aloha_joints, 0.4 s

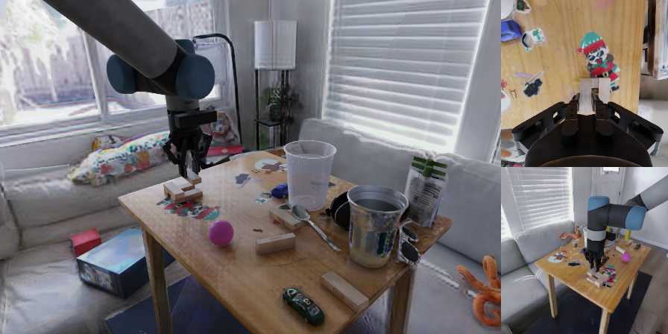R joints -174 -69 107 -129 -90 106, 545 190 67, 0 0 -100, -98 18 0, 23. Camera 126 -455 388, 65 66 -39, 71 -71 -2
[-3.040, -1.196, 1.875, -2.256, -1.572, 1.849, 0.27]

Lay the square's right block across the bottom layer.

[-3.038, -1.162, 1.894, -2.304, -1.572, 1.850, 0.00]
